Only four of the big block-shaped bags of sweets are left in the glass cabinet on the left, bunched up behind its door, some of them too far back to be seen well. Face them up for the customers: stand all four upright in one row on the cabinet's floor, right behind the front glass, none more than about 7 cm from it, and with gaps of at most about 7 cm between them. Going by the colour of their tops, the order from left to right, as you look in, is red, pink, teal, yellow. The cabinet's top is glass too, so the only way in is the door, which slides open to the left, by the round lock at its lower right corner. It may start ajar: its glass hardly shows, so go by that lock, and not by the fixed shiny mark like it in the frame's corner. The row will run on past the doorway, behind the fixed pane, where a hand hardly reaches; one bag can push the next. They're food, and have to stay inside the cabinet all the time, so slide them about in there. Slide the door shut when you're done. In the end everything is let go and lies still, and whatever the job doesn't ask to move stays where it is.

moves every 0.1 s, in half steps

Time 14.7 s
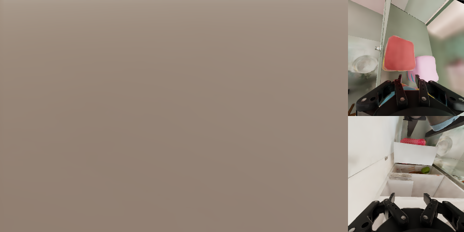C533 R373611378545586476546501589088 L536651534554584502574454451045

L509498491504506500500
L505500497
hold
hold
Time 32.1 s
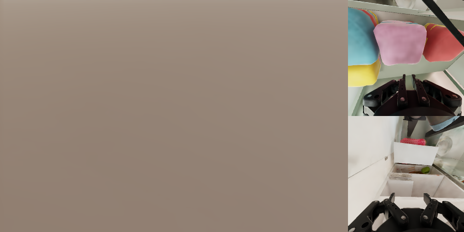C533 R373611378545586476546501589088 L559646533564575483545481587022

L428512389522568495500
L410514373528582493500
L395514360529592490500
L382514352529598487500
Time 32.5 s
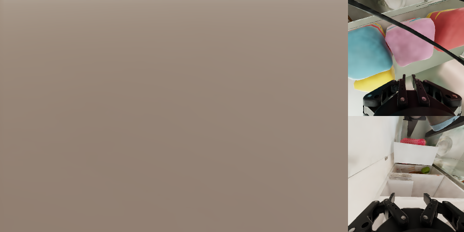C533 R373611378545586476546501589088 L549648519559576471569472567022

L372514350529604483500
L364514352528606479500
L360514358525604478500
L359512368521602476500
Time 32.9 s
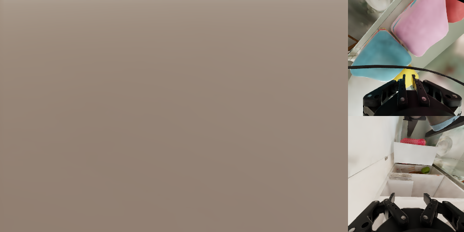C533 R373611378545586476546501589088 L533649501549576456587460528022

L362510379519594475500
L371508393515586477500
L387506410511574478500
L406506429508562480500
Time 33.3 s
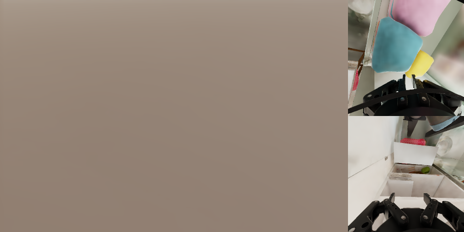C533 R373611378545586476546501589088 L518650488538575446587451493022

L429504449506546486500
L454504467503530489500
L472502481502516495500
L486502489501508497500
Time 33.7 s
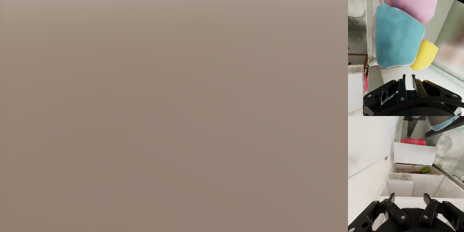C533 R373611378545586476546501589088 L511651484533574442582447479022

L493500495
L498500496
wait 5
L500512496
L499524494500498500500
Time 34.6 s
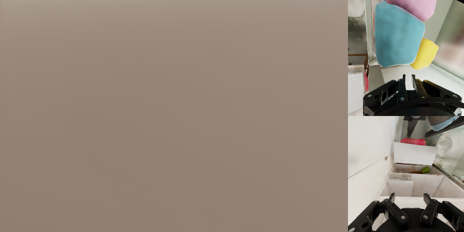C533 R373611378545586476546501589088 L511651483533574441581446478022

L500534491500496500500
L498546492500494500500
L498544492500494500500
L498546492500494500500
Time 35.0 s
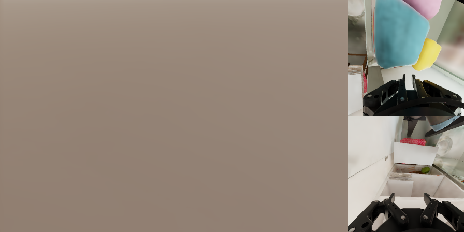C533 R373611378545586476546501589088 L510655482534574442582446479022

L498548492500494500500
L500550491501494502500
L500550491501492502500
L500550491501492502500
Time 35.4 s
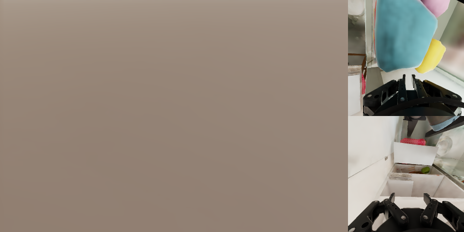C533 R373611378545586476546501589088 L510660480535574443582446481022

L500544496500494500500
L502536499
L504528507
L506520512
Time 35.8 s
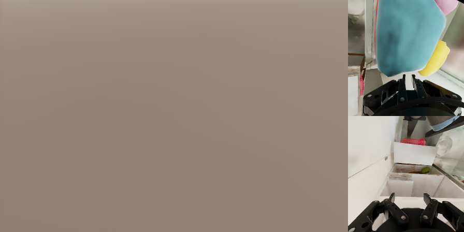C533 R373611378545586476546501589088 L511665480536574443582446483022

L511514521
L515510529
L517506529
L517504529
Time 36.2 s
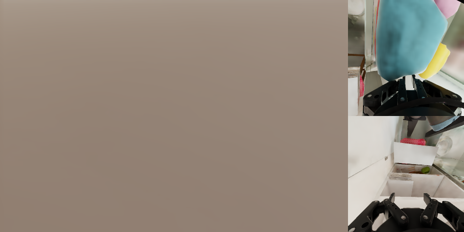C533 R373611378545586476546501589088 L512666482536574443582446483022

L520504530
L518504531
L518504531
L518504531
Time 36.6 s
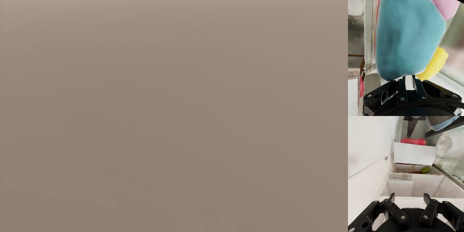C533 R373611378545586476546501589088 L514666485536573443582446483022

L518504531
L518504531
L518504531
L518504531
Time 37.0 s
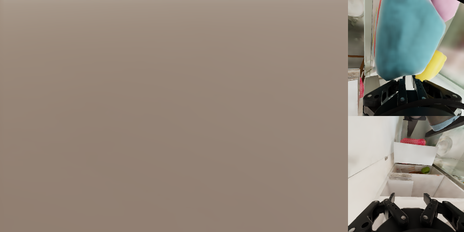C533 R373611378545586476546501589088 L516666488536573443582446483022

L520504530
L520504530
L518504531
L518504531
